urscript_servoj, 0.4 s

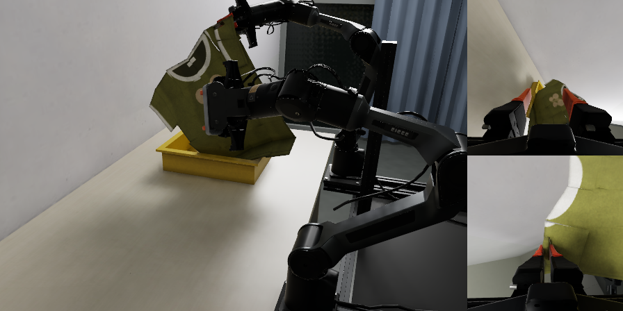R joints -15 82 -89 74 65 41, 347 -145 481, 54 83 -15, -38 8 -92, 12. L joints 0 39 -45 -39 39 -39, 234 216 356, 87 -38 -32, 20 -32 93, 62. Camera -83 925 596, 32 -86 -40, -94 -35 1
servoj([-0.2564, 1.4387, -1.5449, 1.2995, 1.1338, 0.7211]) # right
rq_move(225) # right
servoj([-0.0001, 0.6867, -0.7937, -0.6862, 0.6850, -0.6724]) # left
rq_move(97) # left

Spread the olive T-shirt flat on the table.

servoj([-0.0420, 1.2877, -1.5501, 1.2088, 0.9471, 0.9452]) # right
rq_move(255) # right
servoj([0.0436, 1.0366, -1.1910, -1.0558, 0.9210, -1.0431]) # left
rq_move(136) # left
